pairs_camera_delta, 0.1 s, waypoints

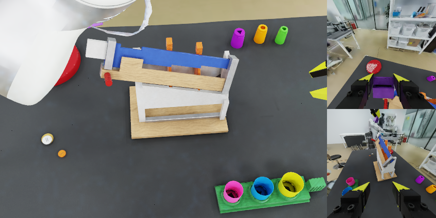R 314 -51 752, -78 19 59, 18 -84 51, 46. L -136 -180 642, -25 -14 96, 94 -29 20, 43. Camera 842, 0 -52 -85

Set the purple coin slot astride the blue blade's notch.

R: position x=-1 y=+0 z=+0 rotation rx=+0.1 ry=+0.0 rz=-0.1 grip=-1 | L: position x=+38 y=-14 z=+7 rotation rx=+8.2 ry=-2.7 rz=+11.1 grip=-13
